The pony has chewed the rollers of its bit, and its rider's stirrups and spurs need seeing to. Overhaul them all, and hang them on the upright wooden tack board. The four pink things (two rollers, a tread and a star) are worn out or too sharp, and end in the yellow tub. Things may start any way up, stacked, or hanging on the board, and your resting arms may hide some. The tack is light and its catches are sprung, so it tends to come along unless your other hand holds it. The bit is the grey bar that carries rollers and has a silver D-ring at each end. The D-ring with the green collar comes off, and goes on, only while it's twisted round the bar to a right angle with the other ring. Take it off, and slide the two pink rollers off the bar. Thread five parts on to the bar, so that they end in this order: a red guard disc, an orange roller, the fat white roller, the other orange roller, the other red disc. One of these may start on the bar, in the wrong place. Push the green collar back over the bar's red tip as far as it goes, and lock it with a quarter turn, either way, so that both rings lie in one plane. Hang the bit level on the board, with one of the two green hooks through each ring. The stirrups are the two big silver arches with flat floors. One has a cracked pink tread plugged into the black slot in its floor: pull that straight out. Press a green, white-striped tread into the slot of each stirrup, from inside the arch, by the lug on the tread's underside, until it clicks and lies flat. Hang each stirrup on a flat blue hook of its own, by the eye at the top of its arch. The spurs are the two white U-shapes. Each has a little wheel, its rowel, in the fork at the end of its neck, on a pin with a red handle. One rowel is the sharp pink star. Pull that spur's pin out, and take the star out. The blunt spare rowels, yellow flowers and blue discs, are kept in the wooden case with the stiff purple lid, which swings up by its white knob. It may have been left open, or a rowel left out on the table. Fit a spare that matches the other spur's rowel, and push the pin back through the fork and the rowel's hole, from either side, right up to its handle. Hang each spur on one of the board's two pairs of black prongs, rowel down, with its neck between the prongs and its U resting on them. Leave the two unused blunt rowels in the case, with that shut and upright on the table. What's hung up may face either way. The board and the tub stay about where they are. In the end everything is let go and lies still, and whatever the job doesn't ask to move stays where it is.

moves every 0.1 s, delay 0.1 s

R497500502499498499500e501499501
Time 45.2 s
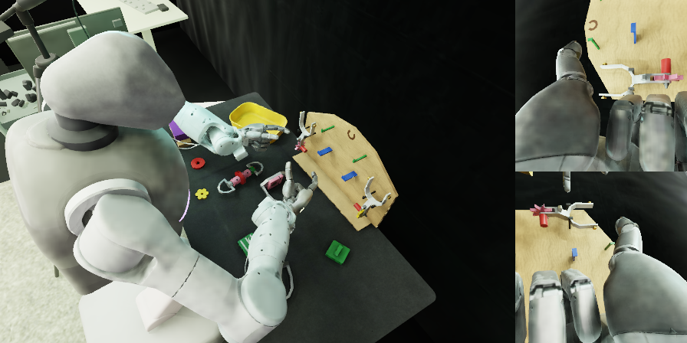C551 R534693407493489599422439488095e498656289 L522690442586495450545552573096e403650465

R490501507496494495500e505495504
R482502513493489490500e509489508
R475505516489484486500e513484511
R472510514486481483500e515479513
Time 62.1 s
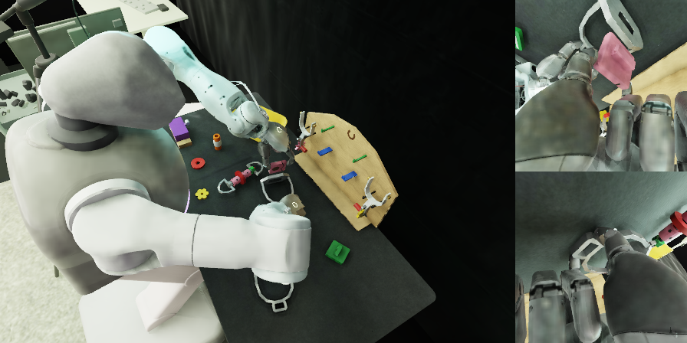C551 R524729393490590541403500475040e511628309 L518697420500600498595500531058e428617461

L506497544491485496490e474526516
L502499560491481496490e468528516
L494503575492479497490e463528515
L483507587493478498490e459526513
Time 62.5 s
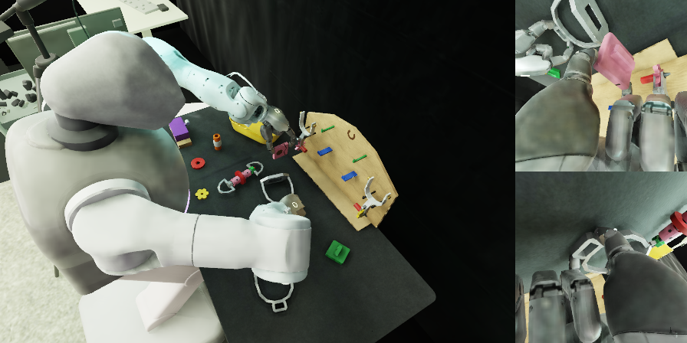C551 R524729393490590541403500475040e511628309 L520696442509599486585500553058e416628467

L471509594495476498490e456522511
L460509596498476500490e456517508
L452509593500478501490e459512506
L450507583501481501490e463508504
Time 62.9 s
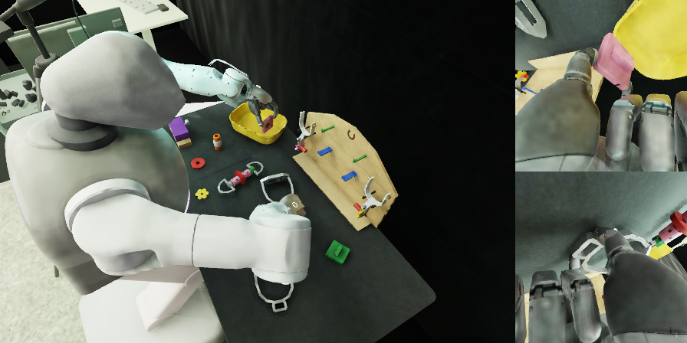C551 R524729393490590541403500475040e511628309 L507699482516597485561502579058e398637472

L452505569502484502490e469504502
L461502550502488502490e477501501
L477501528501494501490e487501500
L491501510e495500500
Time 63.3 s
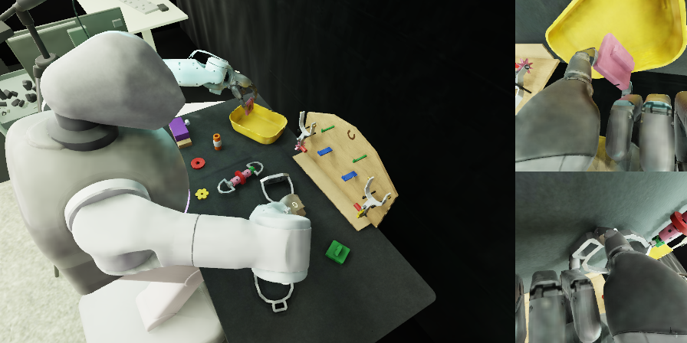C551 R524729393490590541403500475040e511628309 L489700509517598491543501590058e386639473

L498500501
hold
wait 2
L500506501
L500511501
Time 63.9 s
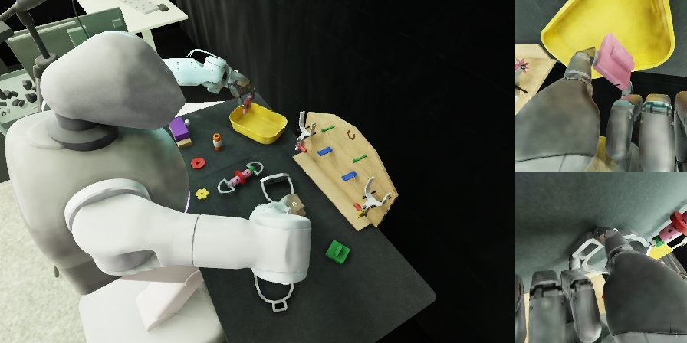C551 R524729393490590541403500475040e511628309 L488701510517598491542501591058e385639473

L500513499
L500512500
L500512500
L501513500
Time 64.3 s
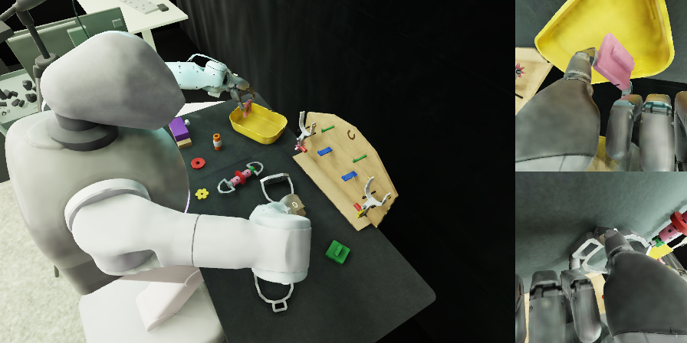C551 R524729393490590541403500475040e511628309 L488706510517598491542501591058e387640472

L501513499
L500512499
L500513500
L500513500
